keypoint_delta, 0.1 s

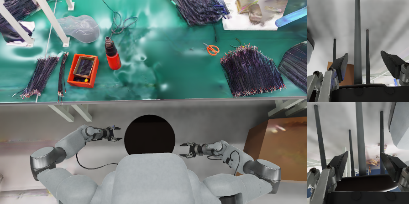R 202 1443 217, -74 67 7, -18 -10 -98, 63. L -206 1452 331, 62 76 17, -21 -5 98, 61. Camera 1086, 1 93 37, 100 -1 0

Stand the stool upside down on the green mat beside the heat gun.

R500505500500501492507505500 L502505501501502495494505503
